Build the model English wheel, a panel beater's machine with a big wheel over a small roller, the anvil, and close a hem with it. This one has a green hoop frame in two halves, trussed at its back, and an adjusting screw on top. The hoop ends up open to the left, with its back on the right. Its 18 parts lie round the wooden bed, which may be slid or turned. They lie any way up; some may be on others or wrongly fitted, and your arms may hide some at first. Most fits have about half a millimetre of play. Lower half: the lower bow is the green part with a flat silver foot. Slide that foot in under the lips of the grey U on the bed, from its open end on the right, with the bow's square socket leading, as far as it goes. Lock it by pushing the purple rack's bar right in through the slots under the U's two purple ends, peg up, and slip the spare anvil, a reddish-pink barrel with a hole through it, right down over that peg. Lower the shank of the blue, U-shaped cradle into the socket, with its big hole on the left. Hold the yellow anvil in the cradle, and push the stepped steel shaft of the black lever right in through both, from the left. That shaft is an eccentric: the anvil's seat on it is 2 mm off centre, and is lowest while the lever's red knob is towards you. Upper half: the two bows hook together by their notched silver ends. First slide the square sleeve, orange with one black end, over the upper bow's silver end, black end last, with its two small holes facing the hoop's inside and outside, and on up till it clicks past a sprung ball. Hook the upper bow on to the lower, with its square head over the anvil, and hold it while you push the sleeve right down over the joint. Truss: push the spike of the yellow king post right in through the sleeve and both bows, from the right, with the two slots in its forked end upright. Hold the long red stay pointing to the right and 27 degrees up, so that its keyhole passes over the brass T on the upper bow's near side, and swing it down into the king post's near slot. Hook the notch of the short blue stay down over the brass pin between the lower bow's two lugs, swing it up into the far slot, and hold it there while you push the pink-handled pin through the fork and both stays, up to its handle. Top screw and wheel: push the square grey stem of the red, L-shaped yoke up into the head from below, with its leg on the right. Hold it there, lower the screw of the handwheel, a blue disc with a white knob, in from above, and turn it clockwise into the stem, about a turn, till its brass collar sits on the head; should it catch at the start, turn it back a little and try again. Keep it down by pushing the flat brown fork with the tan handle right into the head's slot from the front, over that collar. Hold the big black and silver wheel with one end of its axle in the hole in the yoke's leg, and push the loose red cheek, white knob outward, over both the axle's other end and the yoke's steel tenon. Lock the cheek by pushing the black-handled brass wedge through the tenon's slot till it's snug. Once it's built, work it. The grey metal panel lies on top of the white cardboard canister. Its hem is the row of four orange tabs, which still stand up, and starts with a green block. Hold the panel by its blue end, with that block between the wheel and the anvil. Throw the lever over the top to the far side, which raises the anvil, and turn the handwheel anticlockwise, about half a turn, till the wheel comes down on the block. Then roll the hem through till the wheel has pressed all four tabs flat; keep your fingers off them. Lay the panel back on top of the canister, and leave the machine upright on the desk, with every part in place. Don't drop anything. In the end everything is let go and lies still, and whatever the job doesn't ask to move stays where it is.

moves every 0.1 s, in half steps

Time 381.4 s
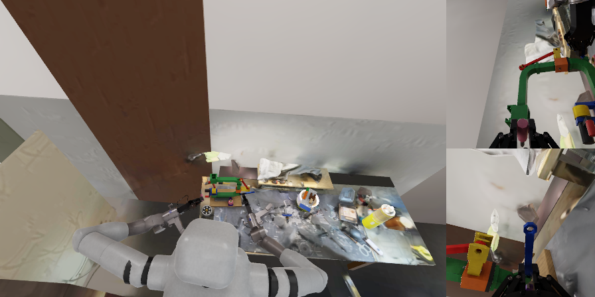C549 R539782402474507596533594501009e602741284 L480745375588482544508597523014e371708311

R498498501498500481491
R498496501500500478491
R497496499501498476491
R497496499500498474491
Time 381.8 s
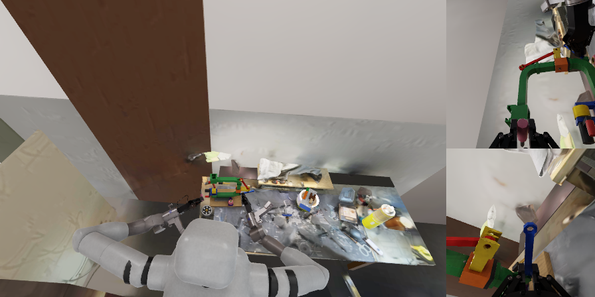C549 R539782403476512596548588501009e603739286 L480745375588482544508597523014e371708311

R497496499500500474491
R496496500500500474491
R496496500500500474491
R496496500500498474491
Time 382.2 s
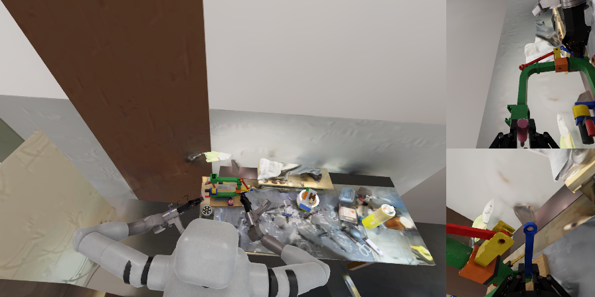C549 R538781403479516596564577501009e604737289 L480745375588482544508597523014e371708311

R496496500500498474491
R496496500500500474491
R496498500500500474491
R496498500500498474491
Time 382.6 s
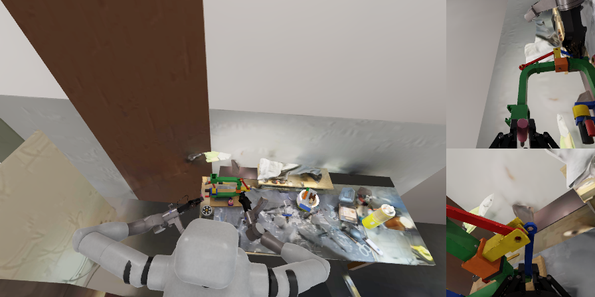C549 R538780403482520596577563502009e605735291 L480745375588482544508597523014e371708311

R494498501501498476491
R494496501500500478491
R496498500500500489491
hold
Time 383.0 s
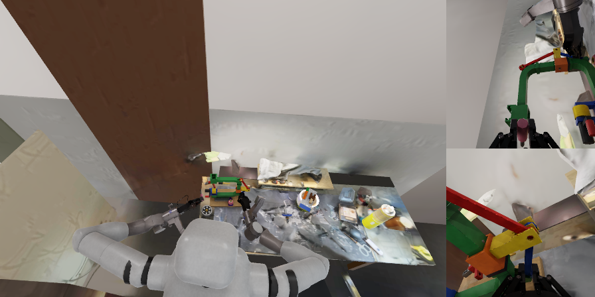C549 R537779403484522596584554502009e605735293 L480745375588482544508597523014e371708311

hold
hold
L525500498498500512490
L551502498494500522490
L566492496493502525490
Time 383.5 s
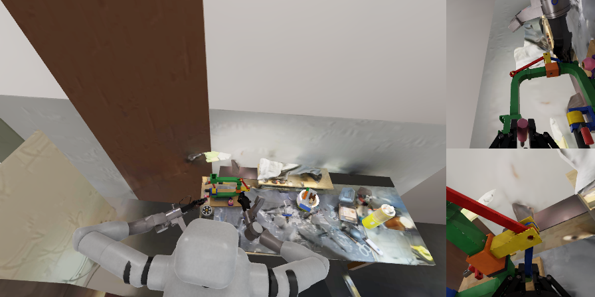C549 R537779403484522596584554502009e605735293 L487747375589495544496598520014e371707312

L570492496494504527490
L559488496495504519490
L559490496495502519490
L566500498494502527490
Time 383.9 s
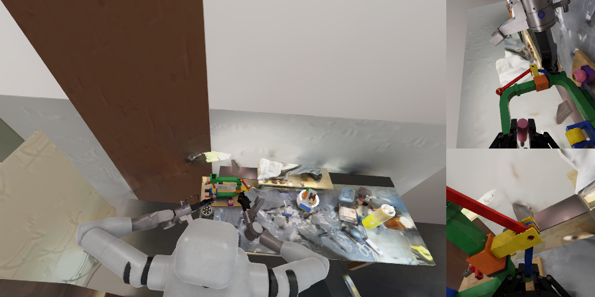C549 R537779403484522596584554502009e605735293 L499748375589514543478596514014e373706316

L561494496495504519490
L562494498495504519490
L567506500494502527490
L561498496498502520490
